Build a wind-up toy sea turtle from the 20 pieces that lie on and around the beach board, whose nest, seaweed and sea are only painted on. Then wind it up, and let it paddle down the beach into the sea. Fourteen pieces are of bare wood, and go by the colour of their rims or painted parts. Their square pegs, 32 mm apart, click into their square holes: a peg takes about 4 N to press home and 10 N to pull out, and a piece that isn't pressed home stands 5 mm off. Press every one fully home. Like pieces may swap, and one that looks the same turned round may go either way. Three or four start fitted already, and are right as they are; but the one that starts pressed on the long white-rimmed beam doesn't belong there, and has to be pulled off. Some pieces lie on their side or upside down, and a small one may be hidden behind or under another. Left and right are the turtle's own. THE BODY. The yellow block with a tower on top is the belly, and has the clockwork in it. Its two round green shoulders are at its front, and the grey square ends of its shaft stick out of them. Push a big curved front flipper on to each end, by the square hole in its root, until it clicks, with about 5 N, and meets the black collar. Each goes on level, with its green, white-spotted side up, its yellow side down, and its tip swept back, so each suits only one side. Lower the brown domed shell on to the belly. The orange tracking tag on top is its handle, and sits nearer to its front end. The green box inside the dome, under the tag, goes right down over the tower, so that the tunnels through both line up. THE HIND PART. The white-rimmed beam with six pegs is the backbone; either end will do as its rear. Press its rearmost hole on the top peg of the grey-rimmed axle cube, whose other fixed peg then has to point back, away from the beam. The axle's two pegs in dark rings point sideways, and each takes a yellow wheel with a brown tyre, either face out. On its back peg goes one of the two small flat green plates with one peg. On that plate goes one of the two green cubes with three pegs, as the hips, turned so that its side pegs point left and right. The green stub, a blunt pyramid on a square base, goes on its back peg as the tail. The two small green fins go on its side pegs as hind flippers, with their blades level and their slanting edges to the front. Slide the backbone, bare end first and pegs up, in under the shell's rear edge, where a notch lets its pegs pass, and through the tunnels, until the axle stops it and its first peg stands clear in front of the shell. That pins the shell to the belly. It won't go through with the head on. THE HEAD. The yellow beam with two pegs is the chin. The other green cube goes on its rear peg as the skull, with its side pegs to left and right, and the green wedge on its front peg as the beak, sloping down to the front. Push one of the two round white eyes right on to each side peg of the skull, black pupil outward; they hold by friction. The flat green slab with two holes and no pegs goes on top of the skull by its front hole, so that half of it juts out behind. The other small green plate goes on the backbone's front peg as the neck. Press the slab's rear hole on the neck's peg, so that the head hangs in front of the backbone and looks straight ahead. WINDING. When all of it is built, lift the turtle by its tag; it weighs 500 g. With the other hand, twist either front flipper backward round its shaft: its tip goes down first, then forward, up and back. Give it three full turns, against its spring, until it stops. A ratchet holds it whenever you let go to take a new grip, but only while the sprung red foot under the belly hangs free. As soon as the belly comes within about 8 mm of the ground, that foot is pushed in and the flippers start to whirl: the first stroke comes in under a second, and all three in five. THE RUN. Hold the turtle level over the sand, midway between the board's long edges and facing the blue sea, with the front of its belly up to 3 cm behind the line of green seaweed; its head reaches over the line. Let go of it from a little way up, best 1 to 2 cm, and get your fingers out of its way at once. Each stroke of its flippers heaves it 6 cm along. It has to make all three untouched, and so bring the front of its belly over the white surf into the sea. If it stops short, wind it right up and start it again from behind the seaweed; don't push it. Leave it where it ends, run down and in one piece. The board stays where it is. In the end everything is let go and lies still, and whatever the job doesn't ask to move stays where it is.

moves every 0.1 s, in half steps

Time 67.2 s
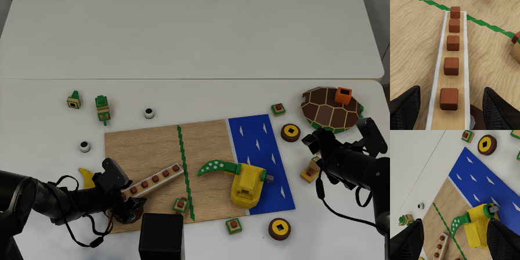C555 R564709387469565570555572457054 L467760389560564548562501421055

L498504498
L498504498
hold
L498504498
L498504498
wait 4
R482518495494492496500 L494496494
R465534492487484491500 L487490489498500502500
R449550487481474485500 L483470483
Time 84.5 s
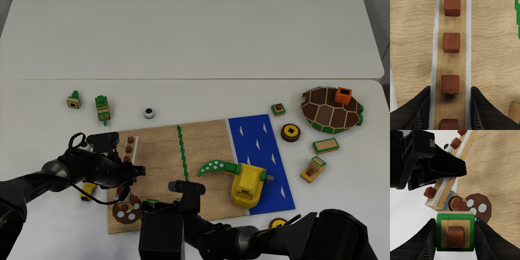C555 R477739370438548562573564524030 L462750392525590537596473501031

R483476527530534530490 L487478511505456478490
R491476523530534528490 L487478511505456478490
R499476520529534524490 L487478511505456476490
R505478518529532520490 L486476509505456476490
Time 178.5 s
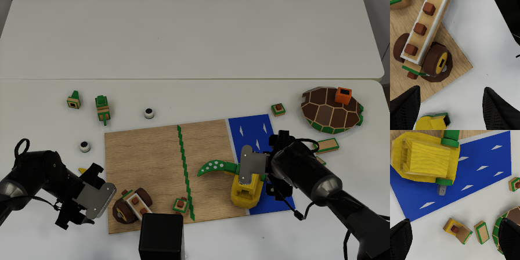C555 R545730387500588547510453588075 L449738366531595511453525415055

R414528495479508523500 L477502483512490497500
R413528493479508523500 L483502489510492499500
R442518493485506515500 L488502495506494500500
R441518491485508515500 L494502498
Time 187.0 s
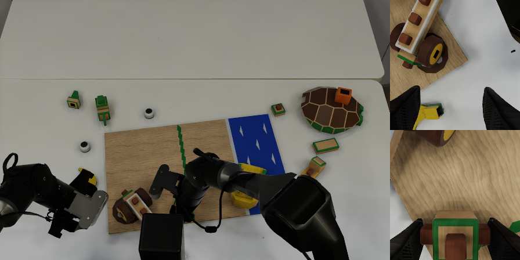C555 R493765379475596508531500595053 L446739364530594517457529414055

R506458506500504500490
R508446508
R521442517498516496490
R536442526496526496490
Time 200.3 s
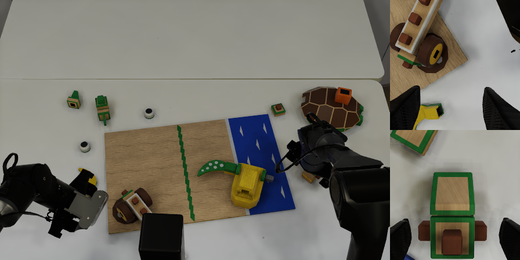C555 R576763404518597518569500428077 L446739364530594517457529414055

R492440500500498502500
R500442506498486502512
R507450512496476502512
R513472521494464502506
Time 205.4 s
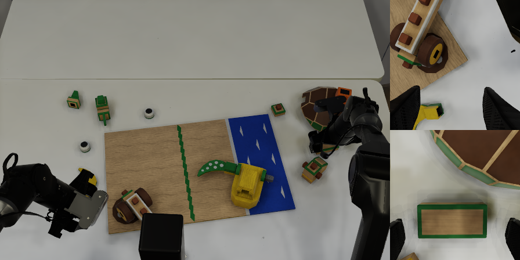C555 R590765426494597524597500524088 L446739364530594517457529414055

R491516511
R493516512
R493514512
R492510508
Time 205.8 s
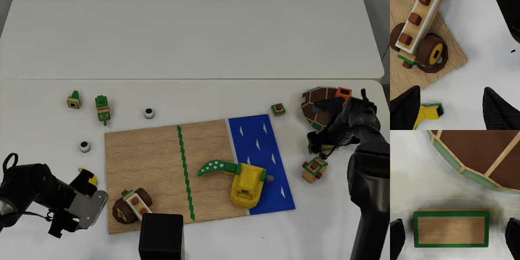C555 R590767427494597524597500524088 L446739364530594517457529414055

R492506506
R492500502
R494498500
R494500500502500500460
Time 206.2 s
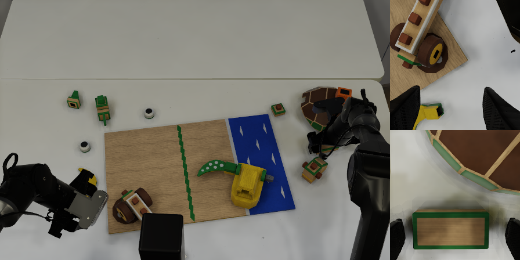C555 R590768427494597524597500524081 L446739364530594517457529414055

R494500500502500500460
R494500498500500500460
R494498498500500500460
R494498498500498500460
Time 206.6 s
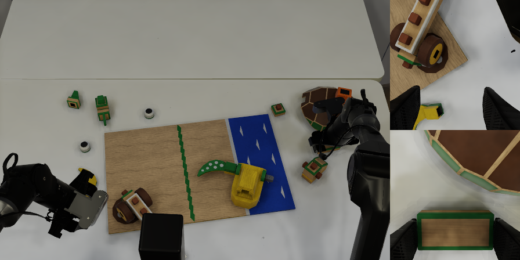C555 R590768427494597525597499524063 L446739364530594517457529414055

R494498498500498500460
R494498498
R494498498
R494498498
R494498498
R494498498
R494500498
R496500500
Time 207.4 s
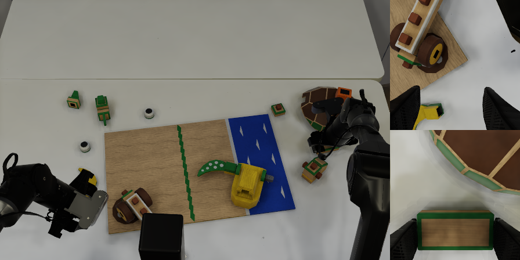C555 R590768427494597525597500524063 L446739364530594517457529414055

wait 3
R502486502
R504472502
R502454498
R500440496500496498490
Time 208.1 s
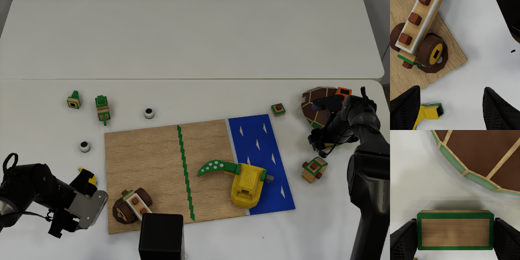C555 R589764427494597525597499525063 L446739364530594517457529414055

R486428473498486500490
R473420451496476502490
R462420428494464502490
R455424412492456500490
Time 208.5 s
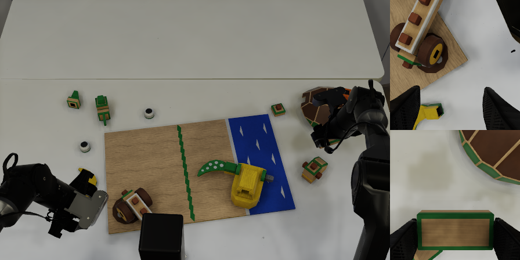C555 R586750419491597524593499537063 L446739364530594517457529414055

R457448408494454500490
R459468410496456500490
R468486434496466502490
R471500442498470502490
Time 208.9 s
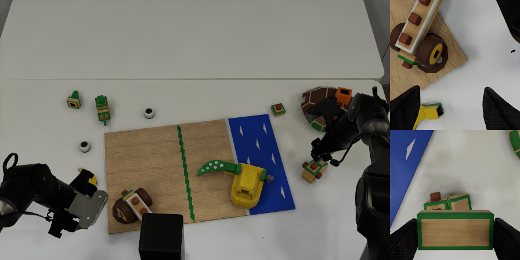C555 R580743407486597521582500557063 L446739364530594517457529414055

R475508447500472502490
R477512453502476500490
R484518471502482500490
R489524485502488500490
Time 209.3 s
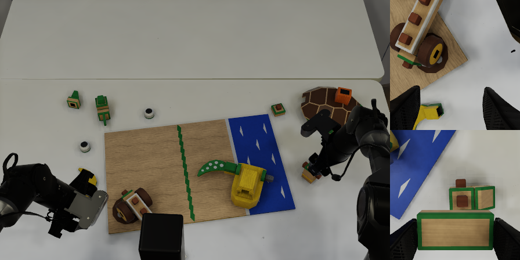C555 R577745399484597519575499567063 L446739364530594517457529414055

R493526490502492502490
R494520492
R496518496
R498516498498498502490
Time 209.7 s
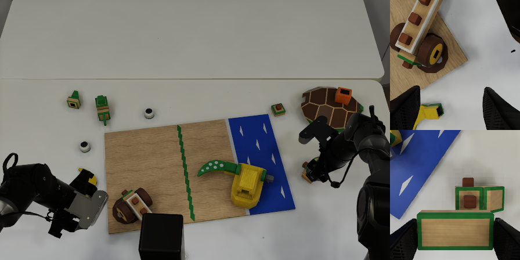C555 R576748398483597519573499569063 L446739364530594517457529414055

R498518500
R498518500
R498516498
R498512498
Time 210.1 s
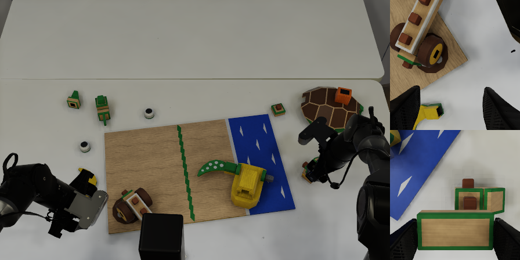C555 R576749398483596520572499569063 L446739364530594517457529414055

R498510498
R498510498
R500506498
R502502498496500500490
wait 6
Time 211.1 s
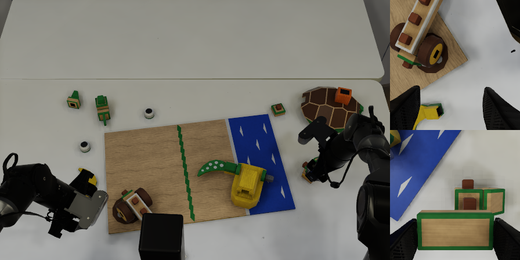C555 R576749398482597519572500569063 L446739364530594517457529414055

hold
hold
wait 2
R494502508490500499490
R489504515478500499490
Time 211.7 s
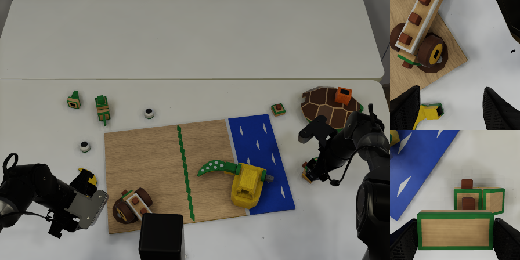C555 R576750399483597516572502569063 L446739364530594517457529414055

R483504519472500500490
R481502517470500502490
R484510509480500501490
R490518503490500501490
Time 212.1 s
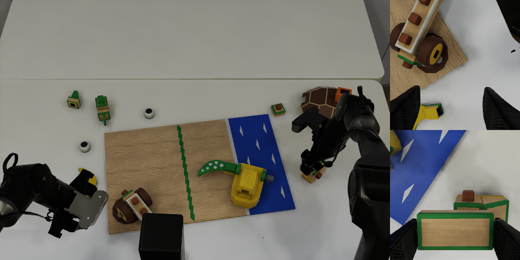C555 R574751402482598503573511568063 L446739364530594517457529414055

R494518498
R496512500
R496510498
R498510498
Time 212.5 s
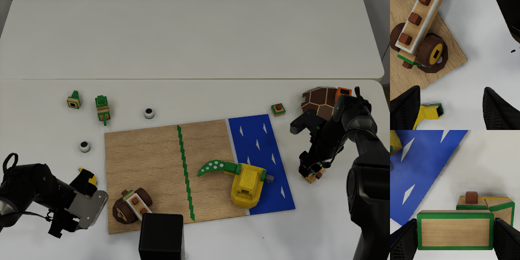C555 R573752402482598501572513568063 L446739364530594517457529414055

R498510498
R498510498500500502490
R498506498502500502490
R496500496
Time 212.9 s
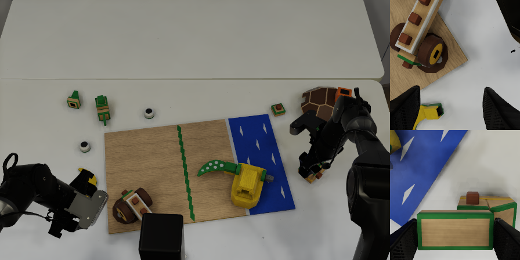C555 R573753402482598501573513568063 L446739364530594517457529414055

R496500492
R495500488
R495502484
R495502484
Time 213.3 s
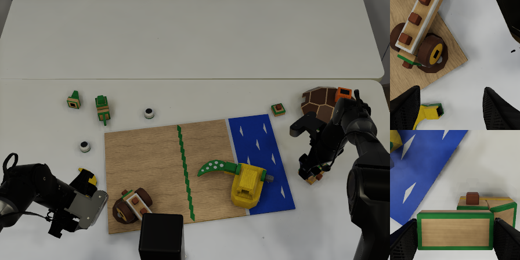C555 R573753401482598502573512568063 L446739364530594517457529414055

R497506486512500501490
R499508490522502501490
R500508496528500500490
R500508502530502500490
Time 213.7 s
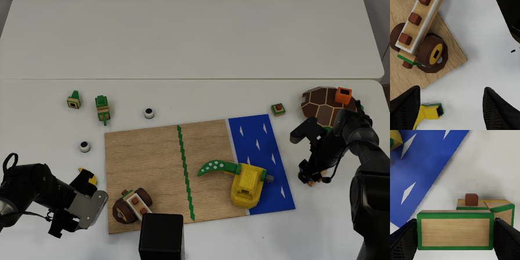C555 R573754399483598512573504569063 L446739364530594517457529414055

R502506506520500501490
R504502508508500502490
R504502506
R504502504
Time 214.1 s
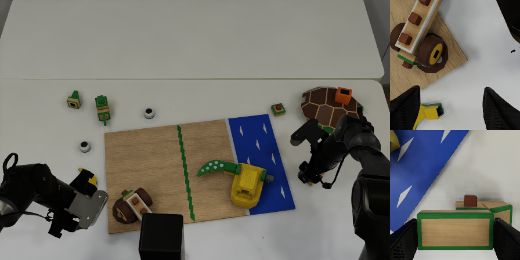C555 R573754400483597517572501569063 L446739364530594517457529414055

R502502502
R502502502
hold
R500502502504502500490
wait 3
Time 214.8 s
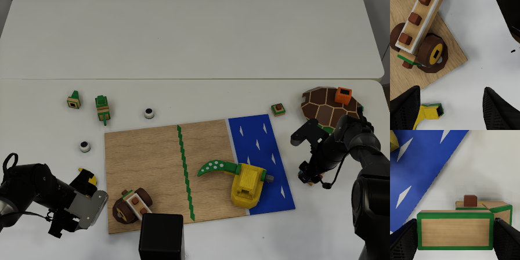C555 R573754400483597517572501569063 L446739364530594517457529414055

hold
hold
hold
hold
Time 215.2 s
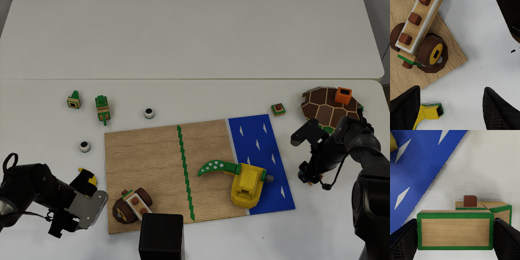C555 R573754400483597519573500568063 L446739364530594517457529414055

hold
hold
R500514494496498502490
R497526488494498502490
R497534484492498502490
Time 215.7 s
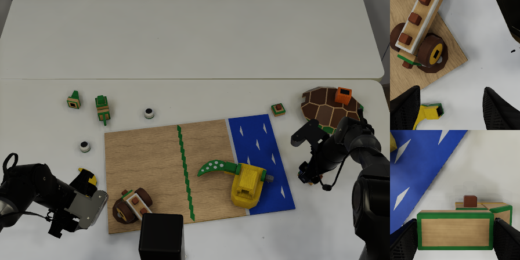C555 R573755400482596520573499569063 L446739364530594517457529414055

R497540480490498503490
R497530482494498504490
R497520484498498504490
R497524484490498499490
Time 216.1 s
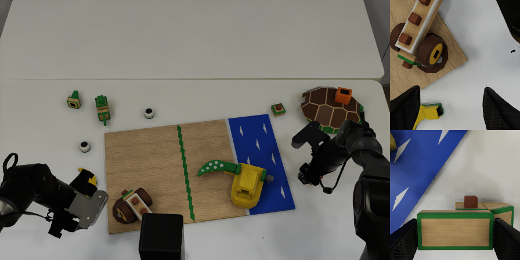C555 R573756400481596521573499569063 L446739364530594517457529414055

R495528482482496493490
R497516488488498497490
R500506494498500500490
R500496502502500502490
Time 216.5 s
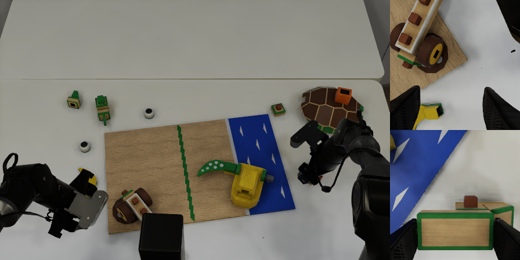C555 R573756400483596520573499569063 L446739364530594517457529414055

R501488510506500502490
R501488510
R500490508
R500496502500498500490
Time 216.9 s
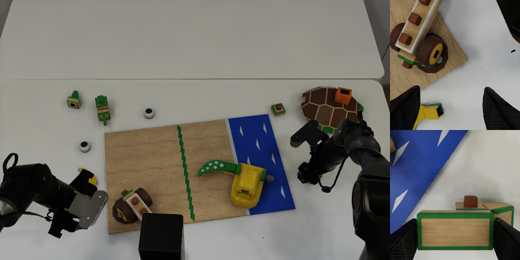C555 R573756400482596521573499569063 L446739364530594517457529414055

R500500496498498500490
R500502494
R500500496
R500500496
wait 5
R500500496496500500525
R502500498496500500525
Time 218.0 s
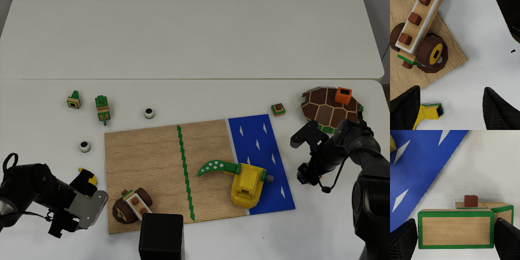C555 R573756400482596521572498569075 L446739364530594517457529414055

R502500498498500500520
hold
hold
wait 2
R504486498 L496502504494492500493
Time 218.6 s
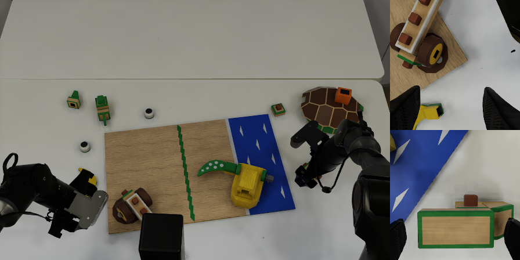C555 R573756400482596521573499569086 L446739364530594516457529414054

R506474498 L495502510490484501493
R510454495500500498500 L493500516484470501500
R516436497504502496500 L491500521480462501500
R535432486509506489500 L489500521480460501500
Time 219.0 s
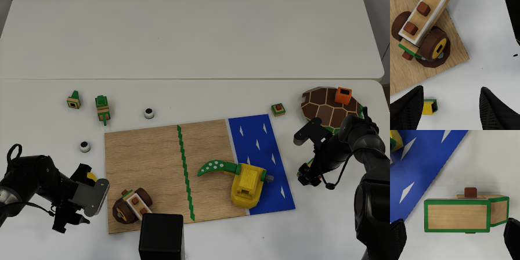C555 R575750398483596520572499569086 L446739367528595513471521407049

R551434475513510483500 L489502519482460501500
R549450475511510483500 L493502514486470503500
R554460469513510481500 L493502514486472503500
R562462466515512477500 L493502514486472503500
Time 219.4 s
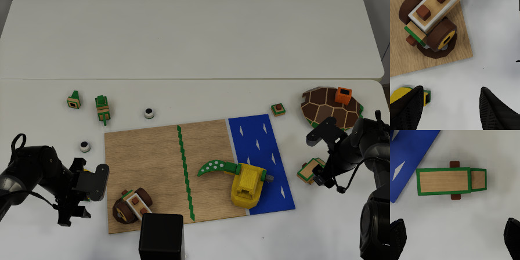C555 R583742393493596526575488565086 L445739370525596510489513401049

R568460466519512475500 L493502514486472503500
R577460482524516471500 L491504517486466503500
R584462491528516466500 L489504519484460505500
R581470517532516466500 L489504523482456505500
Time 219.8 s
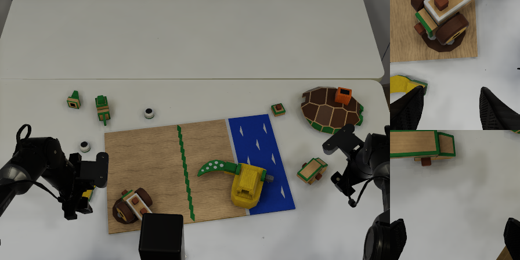C555 R595737389510593536576469557086 L444740373521597507508505400049

R576478538536514466500 L489506523482456505500
R563476557540510470500 L487506523484456507500
R552470565545504473500 L487506523484454507500
R532464570547496479500 L487508523484454507500
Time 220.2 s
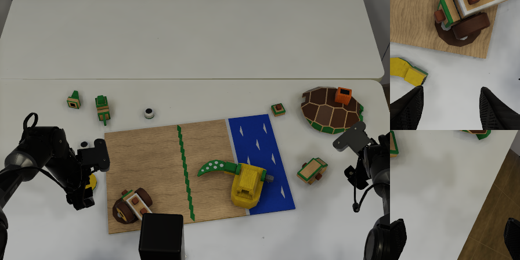C555 R605734396528580553572446544086 L442741377517599502533497406049

R514464571547490483500 L487508523484454507500
R490466567546480491500 L487508523484454509500
R470468564544474498500 L485508525486454509500
R445476555538466506500 L485510525487454511500
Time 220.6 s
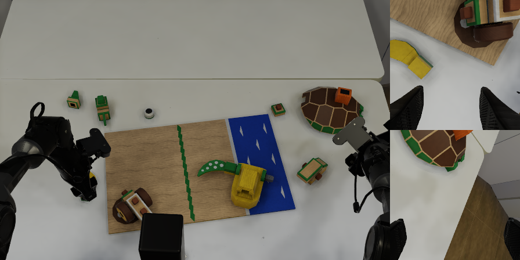C555 R605730406525564573564433537086 L441742381512599498556491418049

R428482546533464512500 L485510523489454511500
R414490533527460517500 L485510523489454511500
R407496521521458521500 L485510523489454511500
R400504508513458525500 L485510523491456511500
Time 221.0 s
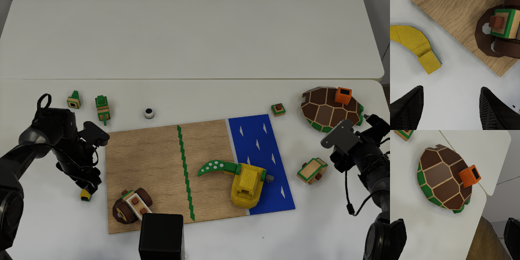C555 R592729411504554584562433541086 L439745385508600494576490436049

R400510496508458528500 L485512521491456513500
R428508494503470520500 L489508515492468508500
R429510484497470520500 L489508515494468508500
R425514476495470522500 L487508517495466510500
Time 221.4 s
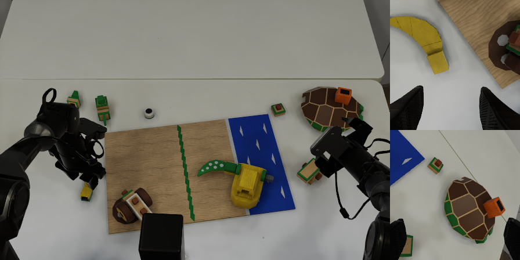C555 R580730409483552583561439551086 L438746388504599491588492453049

R435514478495474520500 L489506515495472510500
R432514470491472523500 L487508515495470510500
R428516464487470525500 L487510517495468510500
R440516467489474521500 L489508513497472510500
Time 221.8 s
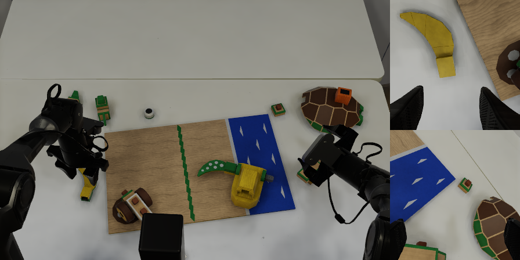C555 R570733404465553577558448563086 L437748391501599488595496469049

R438518459485474521500 L489512515498474508500
R437518451483474523500 L489518519500476508500
R446516457483478521500 L491516517502480506500
R441520453481474521500 L492518508502488504500
